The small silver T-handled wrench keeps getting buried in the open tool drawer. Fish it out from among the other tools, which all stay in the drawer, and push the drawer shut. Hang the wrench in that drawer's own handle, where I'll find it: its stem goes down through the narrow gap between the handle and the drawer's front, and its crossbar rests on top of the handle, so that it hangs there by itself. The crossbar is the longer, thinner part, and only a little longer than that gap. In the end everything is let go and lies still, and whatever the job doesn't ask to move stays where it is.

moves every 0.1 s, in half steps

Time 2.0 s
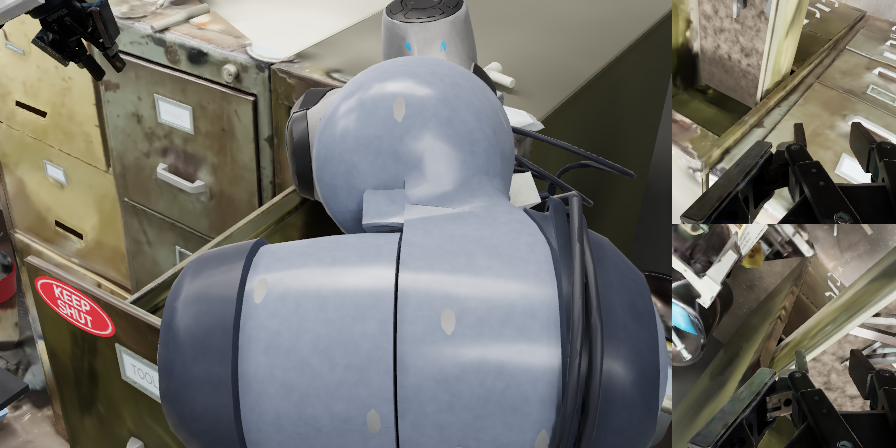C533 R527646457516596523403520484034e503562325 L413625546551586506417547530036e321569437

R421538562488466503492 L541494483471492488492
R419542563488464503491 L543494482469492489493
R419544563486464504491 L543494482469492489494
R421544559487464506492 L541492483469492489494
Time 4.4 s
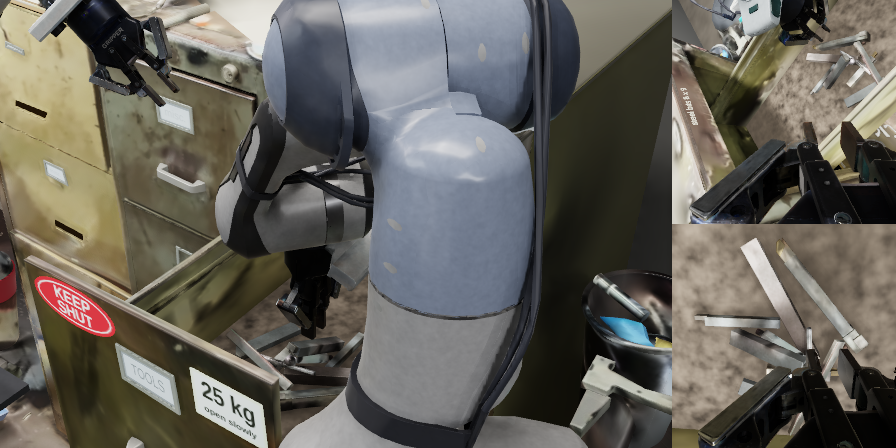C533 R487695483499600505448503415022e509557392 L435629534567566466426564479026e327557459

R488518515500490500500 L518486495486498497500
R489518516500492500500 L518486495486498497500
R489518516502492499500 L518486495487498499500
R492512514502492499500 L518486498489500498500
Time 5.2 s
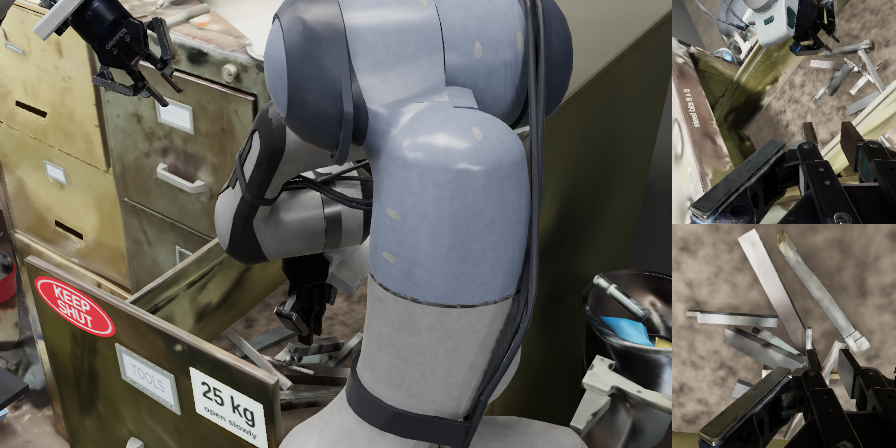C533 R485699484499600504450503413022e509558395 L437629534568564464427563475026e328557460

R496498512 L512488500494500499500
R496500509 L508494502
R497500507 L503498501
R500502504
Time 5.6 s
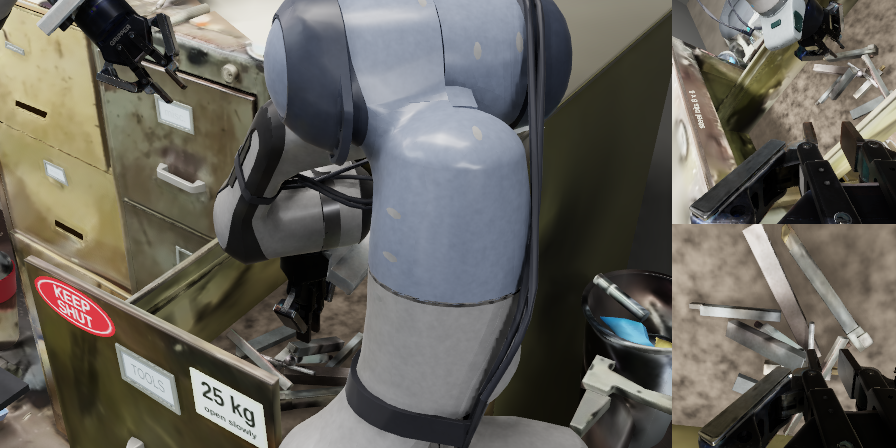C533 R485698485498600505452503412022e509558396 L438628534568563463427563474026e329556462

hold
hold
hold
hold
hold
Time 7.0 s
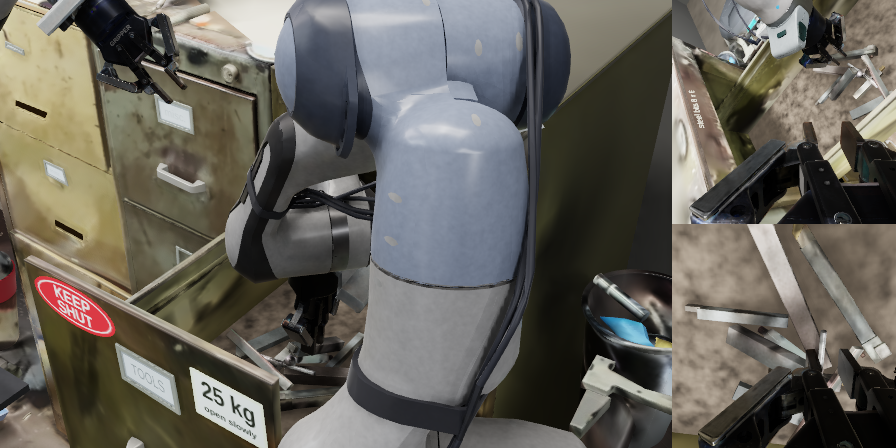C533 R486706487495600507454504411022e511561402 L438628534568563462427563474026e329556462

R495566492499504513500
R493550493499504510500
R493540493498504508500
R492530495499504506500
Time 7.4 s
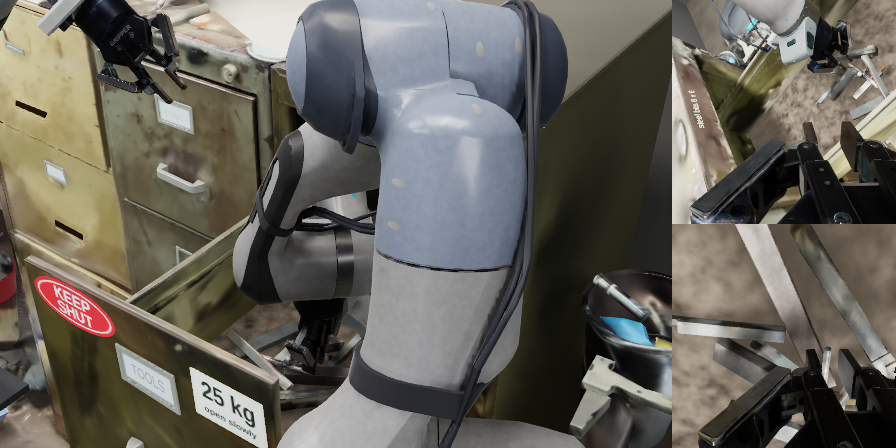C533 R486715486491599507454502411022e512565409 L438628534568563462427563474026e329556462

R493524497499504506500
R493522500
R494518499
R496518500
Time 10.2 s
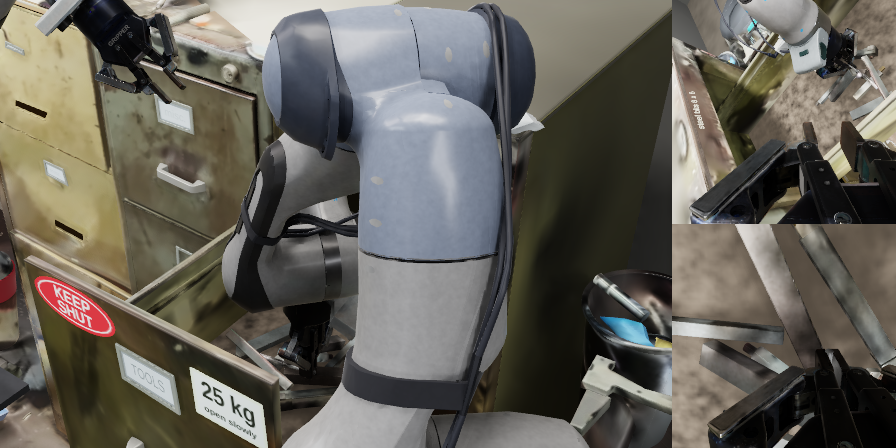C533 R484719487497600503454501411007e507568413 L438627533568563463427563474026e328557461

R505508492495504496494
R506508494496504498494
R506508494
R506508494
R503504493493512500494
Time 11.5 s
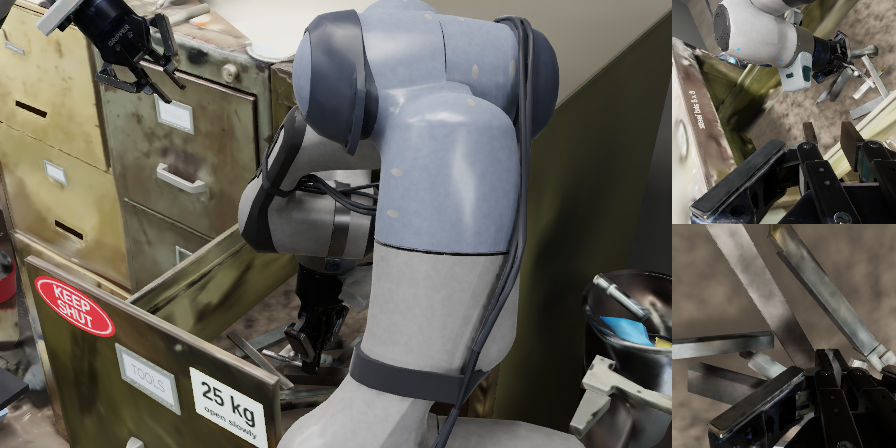C533 R485717486486597481447476419007e513571416 L438627534568563463427563474026e328557461

R439456467496496509494
R432450463498494508494
R431446458500494507494
R432442453499496506494
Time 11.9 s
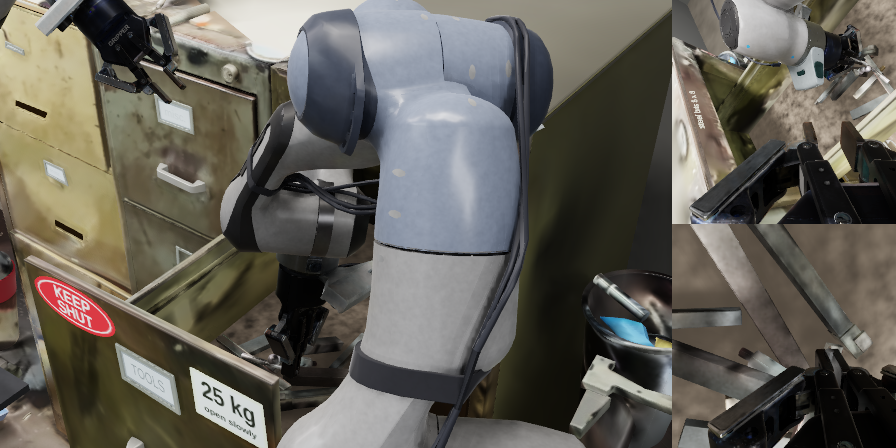C533 R478716484485596478451474417007e512570416 L438627534568563463427563474026e328557461

R435438446500496504494
R442432442502498503494
R448428441504498500494
R462408444510500496494
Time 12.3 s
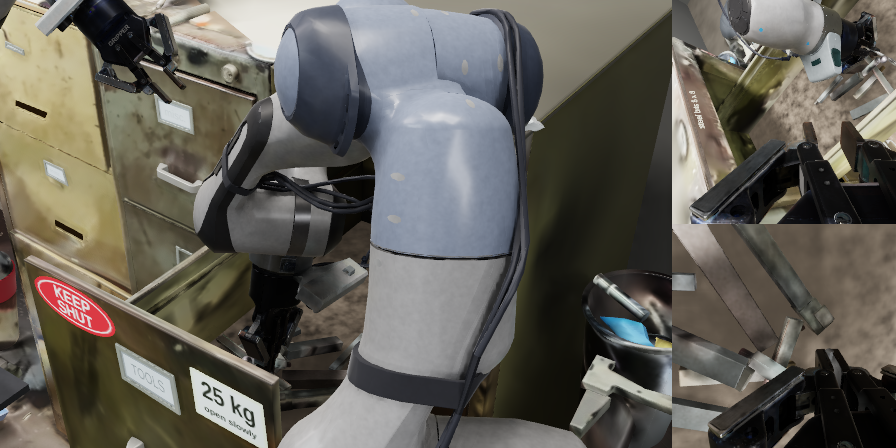C533 R469713479485596478455473415007e509568413 L438627534568563463427563474026e328557461

R473392451515502493494
R486380464514518503494
R498376471510534512494
R508382476506546520494
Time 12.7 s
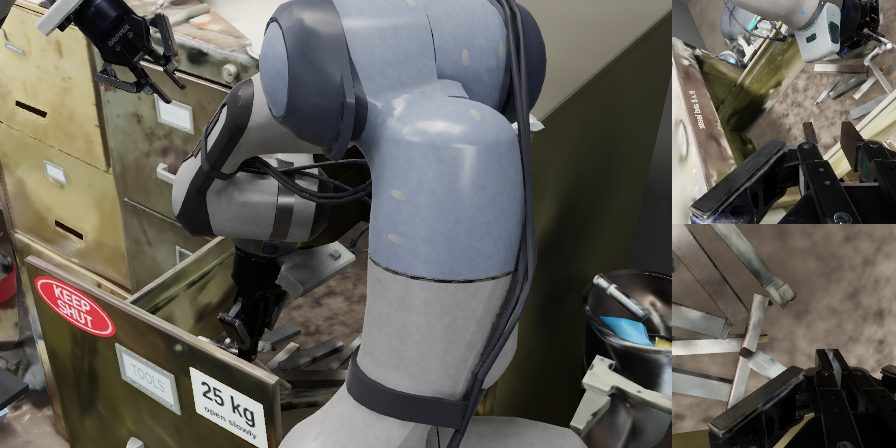C533 R463702476483597483451476416007e507562404 L438627534568563463427563474026e328557461

R516390476502548525494
R518396479498548527494
R516398480498546530494
R515400483498546530494
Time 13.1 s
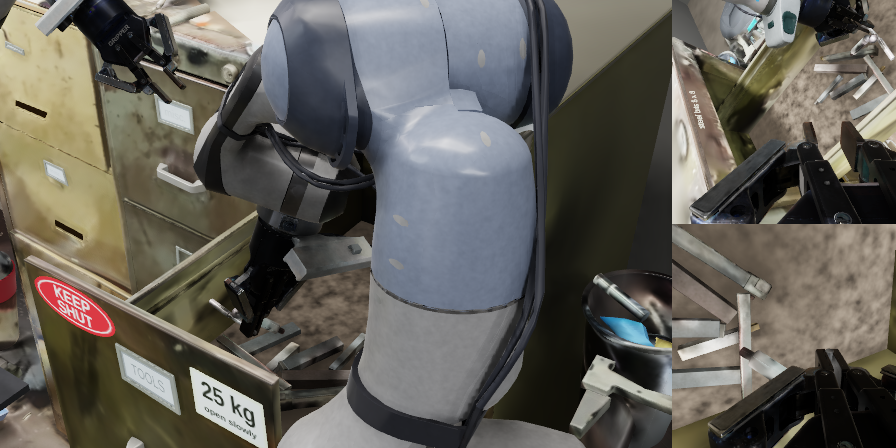C533 R465689477465593488433466434007e509557392 L438627534568563463427563474026e328557461

R515400486496544531494
R516400488496544531494
R517398489494544532494
R518398491493544533494
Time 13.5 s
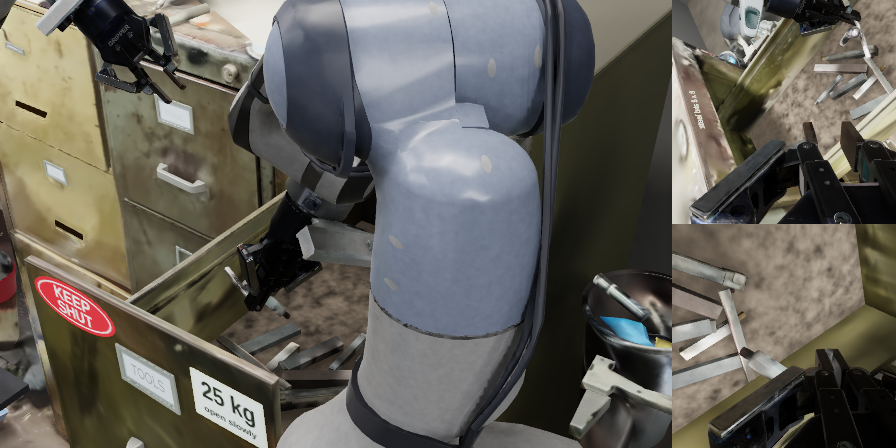C533 R466680478452587492426454450007e510554386 L438627534568563463427563474026e328557461

R518398491491544534494
R519400493486546535494
R518400495485546536494
R518400498483544537494
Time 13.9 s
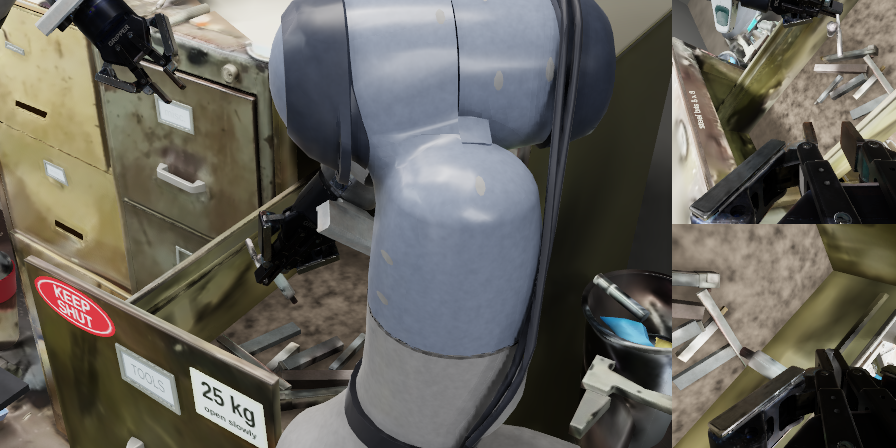C533 R470669479437578497426439470007e511553381 L438627534568563463427563474026e328557461

R518400498483544537494
R517402501483540537494 L525500484
R514404503485538536494 L550502466
R509416504489530531494 L560500460
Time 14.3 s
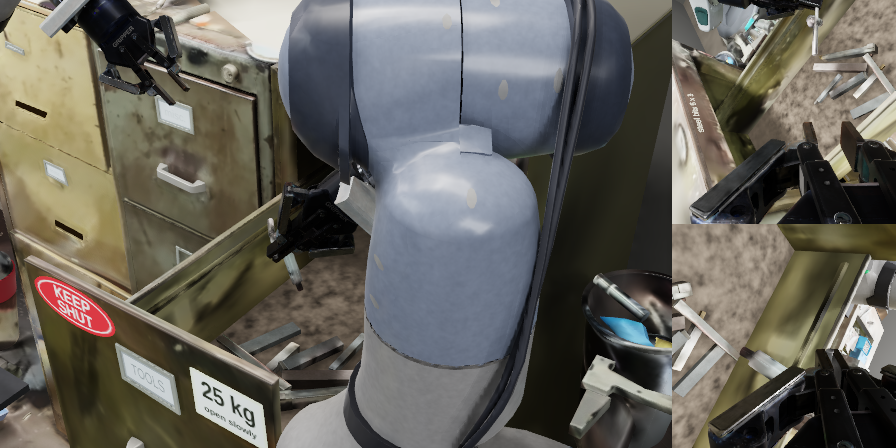C533 R473660480425567501434426491007e513553378 L439628533567564463426563476026e329556461

R509416506486528530494 L574500448
R510414508484528531494 L581498444493496497500
R508416509488526529494 L571496451493496497500
R512414511487526532494 L574496448493496497500
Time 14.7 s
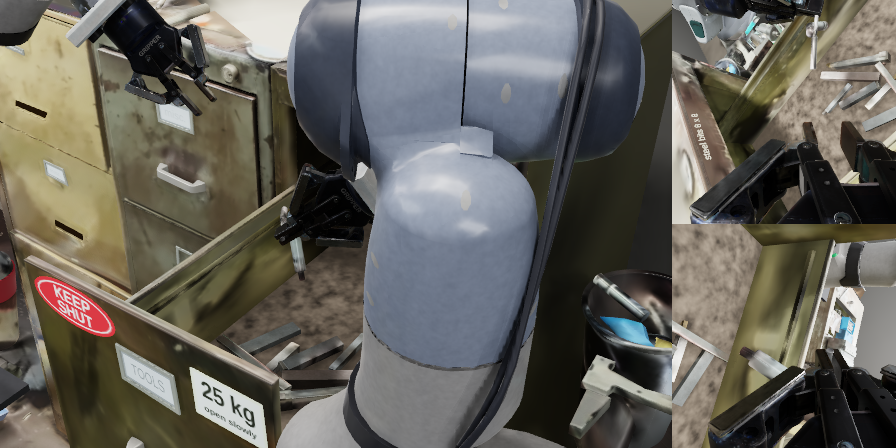C533 R476653482417556505444417507007e514552378 L451629525566565463426563477026e330556462

R513412513485526533494 L576496447493496497500
R510416512486524530494 L569496452493496497500
R512416516487524532494 L572496450493496497500
R511418517487522532494 L572496452493494497500
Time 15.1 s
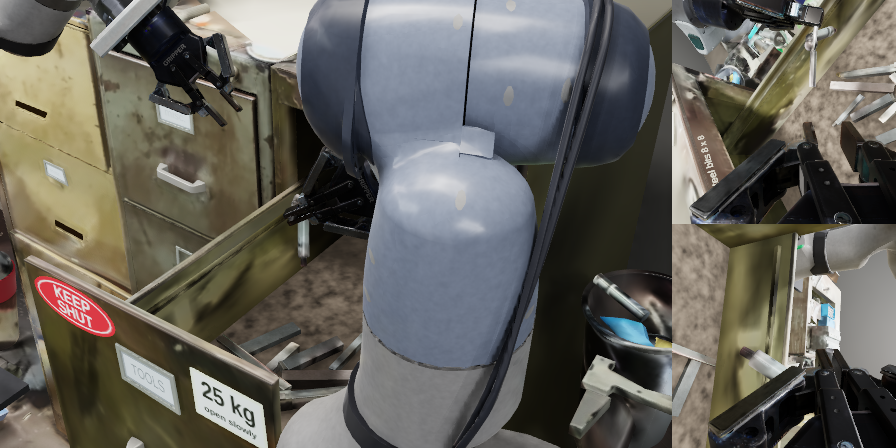C533 R479646483412546509456413521007e516552377 L460629518567565463426563478026e332555463

R511420517486522530494 L569494456493494497500
R507434515492516524494 L552492467492494498500
R505438516492514521494 L547490473492496498500
R502442515494512520494 L543486478491496496500
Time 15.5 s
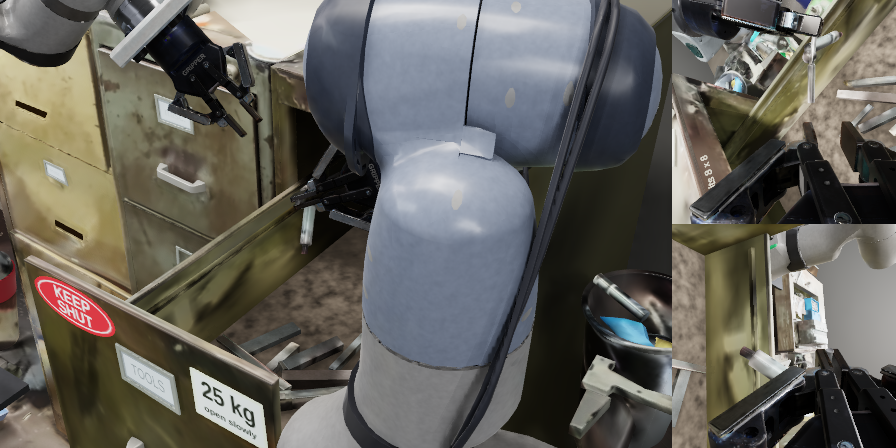C533 R481642484409539512465411530007e517552377 L467630512566565463426563477026e335554464

R502442515494512520494 L542486480492496495500
R502446515496512519494 L540486482493494497500
R502450515496510519494 L537488484493494497500
R502452515497510518494 L534488483493494497500
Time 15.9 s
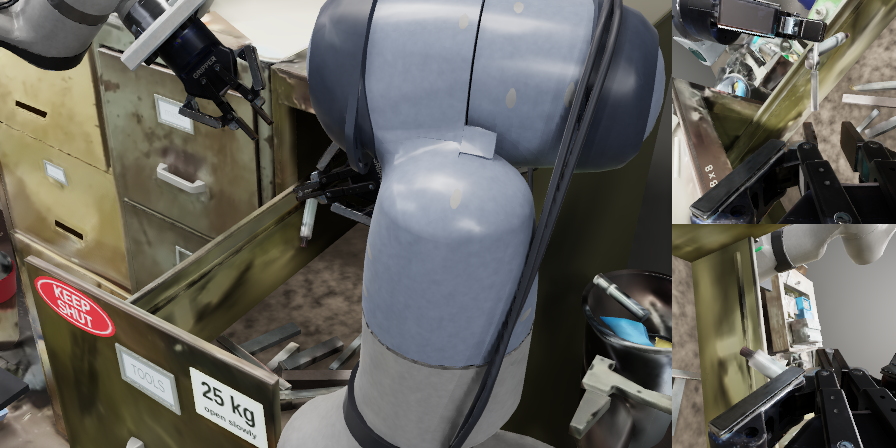C533 R482639485407535513471411535007e517552377 L471630510567565463426563477026e336554465

R502452515499508517494 L531488485493496497500
R502452515499508517494 L531488485493496497500
R502450515499508517494 L531486485492496498500
R501454513500508514494 L527486490492494498500
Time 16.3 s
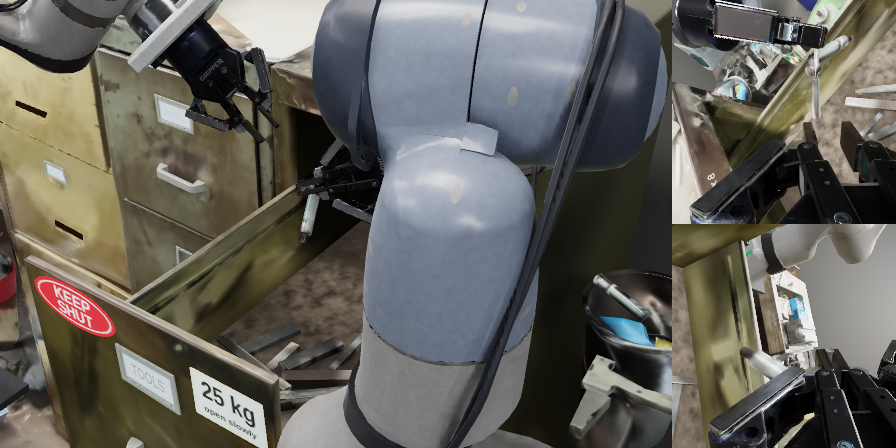C533 R483638485406532513475411538007e518553378 L473630508566565463426563478026e337553466

R499458513503508512494 L522486493492494498500
R498460511504506510494 L517486497493494497500
R496460509504506510494 L514486496493494497500
R496460509504506510494 L514486496493494497500
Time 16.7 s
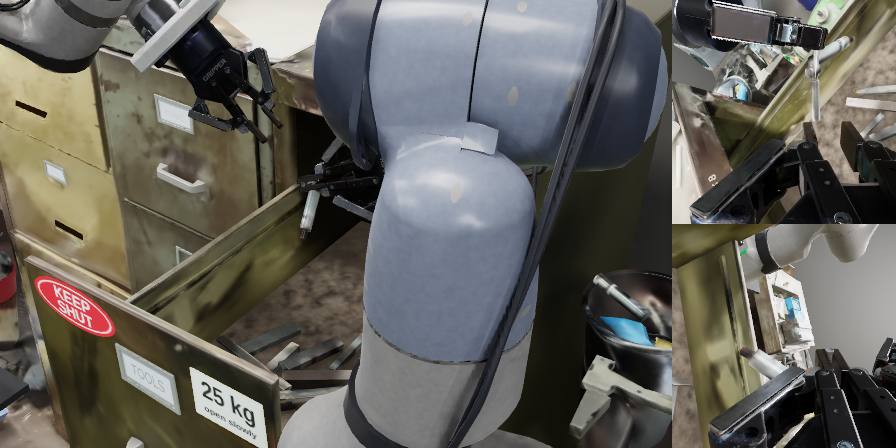C533 R483636486406530515477410538007e518553378 L474630508567565463426563477026e338553466

R497466507503504508494 L513486494493496497500
R498476501 L511488495493496497500
R499484498 L508492497
R497492495 L503496501
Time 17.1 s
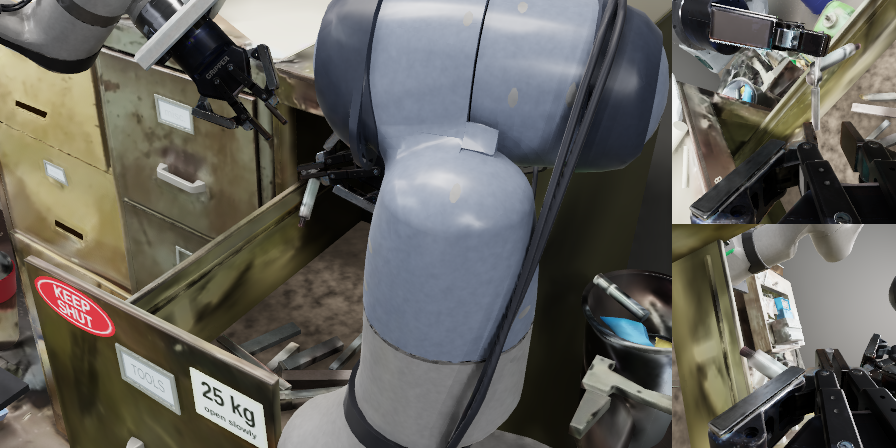C533 R483633487405527516481409538007e518553378 L476629507568563463427563474026e338553466

R497496495 L501500502
R497498495
R497500495
R498502494
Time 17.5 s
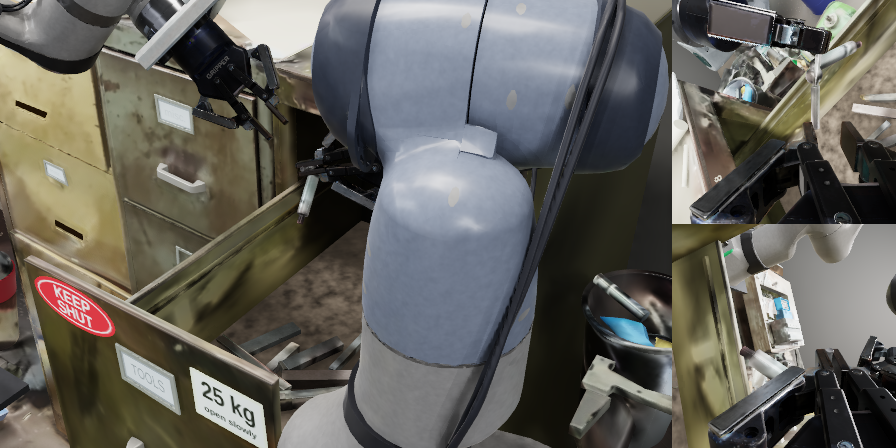C533 R483632487405527516481409537007e518553378 L476629507568563463427563473026e338553467

R500504496
R500506496
R501506497
R502504499
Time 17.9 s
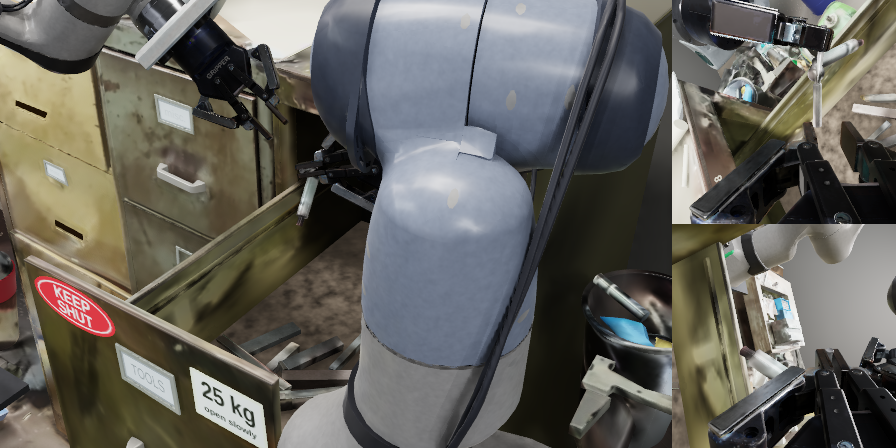C533 R483632486405527516481409538007e517552377 L476629507568563463427563473026e338553467

hold
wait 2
L516518485498498497500
L532534472496494493500
L531538474498494494500
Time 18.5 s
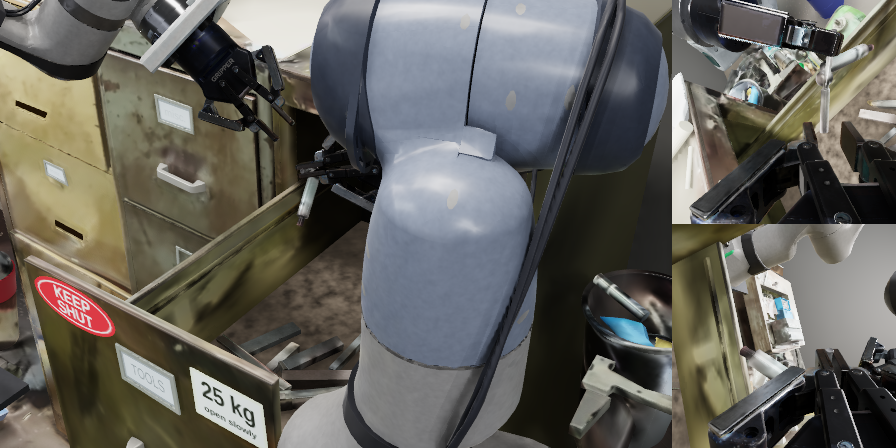C533 R483632486405527516481409538007e517552377 L479629506571560463430564470026e339553468

L530548472500496496500
L526544474501496497500
L524538478
L519532481502498496500
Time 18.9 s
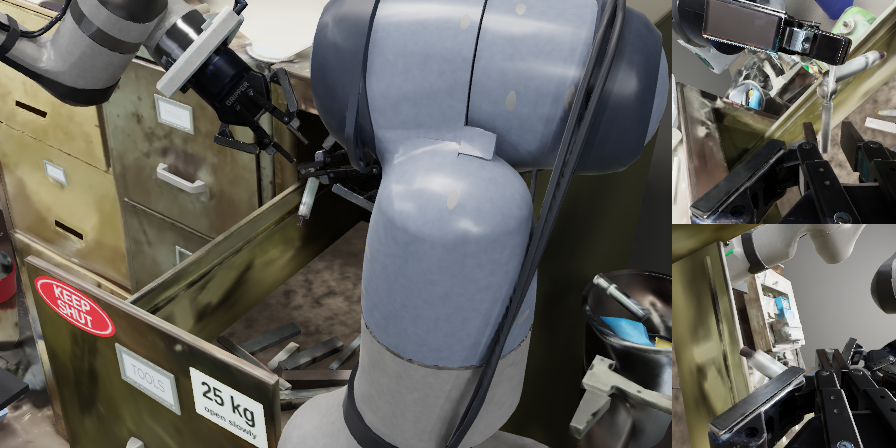C533 R483632487405527516481409538007e517552377 L484635502573558463431565467026e343552470

L515528486
L512524490
L511520491
L510516494
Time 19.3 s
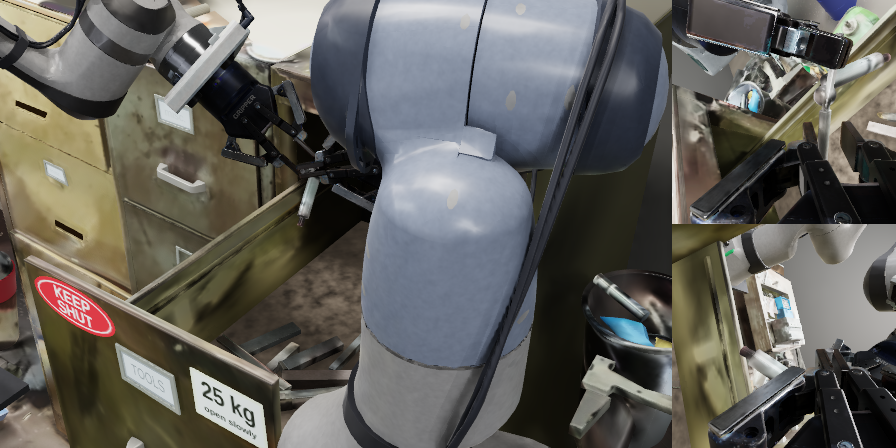C533 R483632487405527516481409538007e517552377 L486638500573557464432565466026e346552471

L512514493
L513512494
L516512495
L512508497
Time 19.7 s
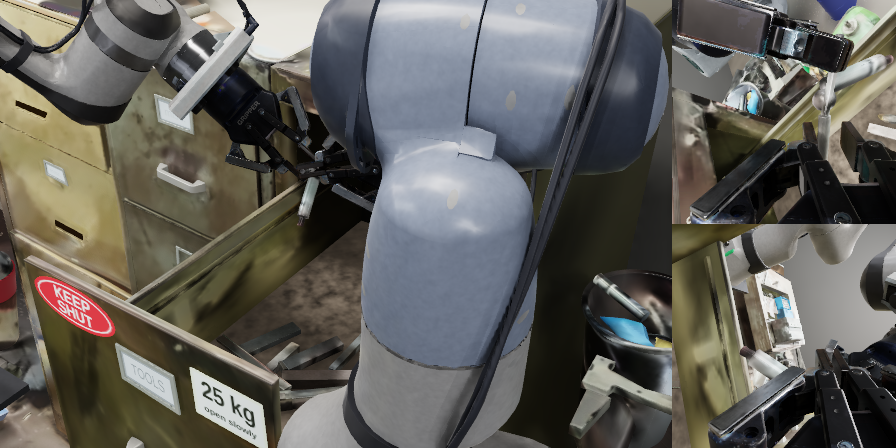C533 R483632487405527516481409538007e517552377 L487640499573557464432565466026e348552472

L509506499
L506504501
hold
hold
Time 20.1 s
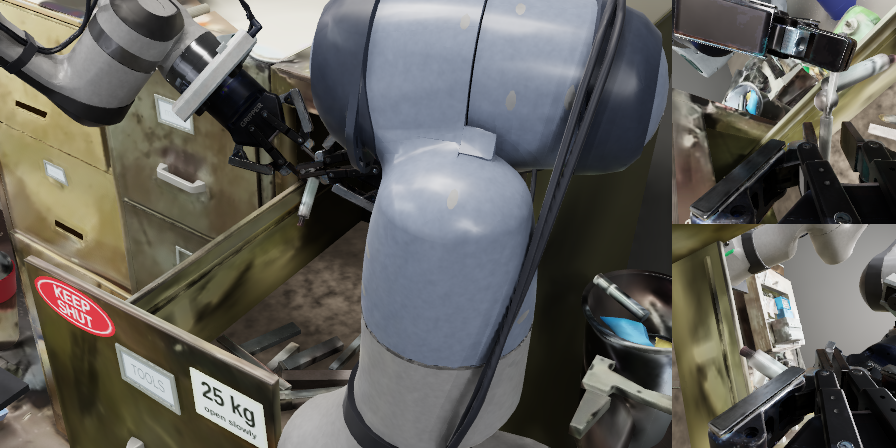C533 R483632487405527516481409538007e517552377 L488640499573558464432565466026e349551472

hold
L500502500504500500474
L500502500503500501474
L498500501501500502474
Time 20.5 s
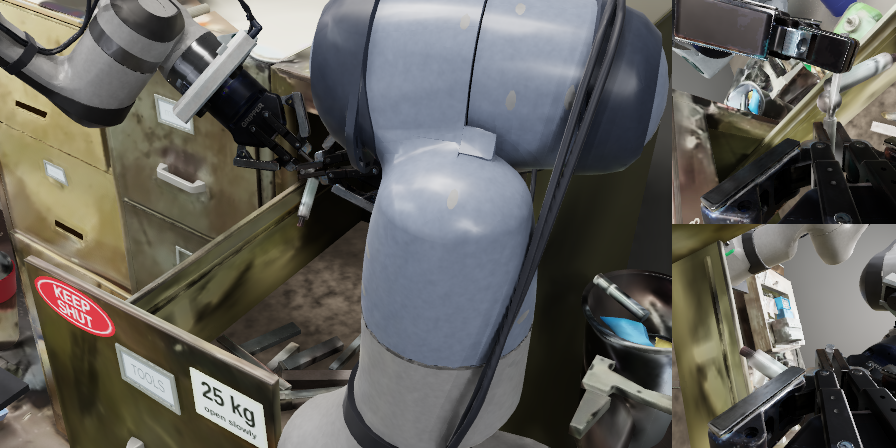C533 R483632487405527516480409538007e517552377 L489640499574558465432566467010e349551472

L498502501500500500490
L498502501500500500490
L497502502500500500490
hold
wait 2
